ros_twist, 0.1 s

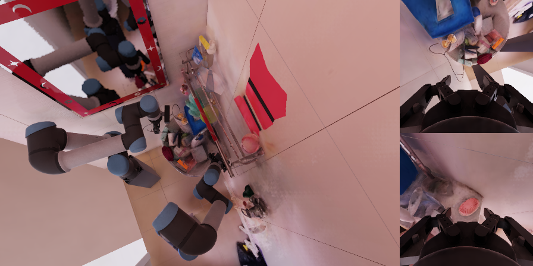R 472 -67 93, 51 19 -84, 16 -98 -13, 85. L 326 300 313, -2 1 -100, -67 -74 0, 85. Camera 214 -149 1527, 19 20 -96, 72 -69 0

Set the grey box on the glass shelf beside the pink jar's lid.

right_twist: {linear: {x: 0.000, y: 0.000, z: 0.000}, angular: {x: 0.00, y: 0.00, z: 0.00}}
right_gripper: {position: 0.085}
left_twist: {linear: {x: 0.000, y: 0.000, z: 0.000}, angular: {x: 0.00, y: 0.00, z: 0.00}}
left_gripper: {position: 0.085}
